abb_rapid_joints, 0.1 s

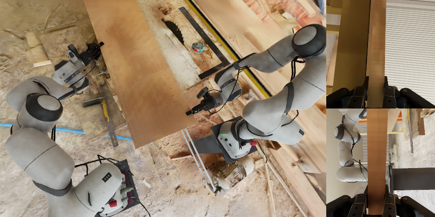R joints -51 46 30 -158 59 118 -93, 194 -153 62, -11 99 -1, -4 -1 -100, 25. L joints 27 80 -38 -72 -77 128 52, 795 190 31, 49 -87 -2, 9 3 100, 25. Camera 67 186 969, 21 -22 -95, -35 -93 14
T_ROB_R: MoveAbsJ [-50.9,45.7,30.5,-157.6,59.3,118.1,-92.9], vmax, fine, tool0;
T_ROB_R: g_MoveTo 25.1;
T_ROB_L: MoveAbsJ [26.8,79.5,-38.3,-72.0,-77.4,128.2,51.9], vmax, fine, tool0;
T_ROB_L: g_MoveTo 25.1;

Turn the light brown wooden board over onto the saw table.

T_ROB_R: MoveAbsJ [-51.0,45.8,32.4,-158.9,61.3,117.0,-93.6], vmax, fine, tool0;
T_ROB_R: g_MoveTo 0.5;
T_ROB_L: MoveAbsJ [30.1,77.3,-38.7,-75.1,-77.6,126.1,51.0], vmax, fine, tool0;
T_ROB_L: g_MoveTo 0.3;
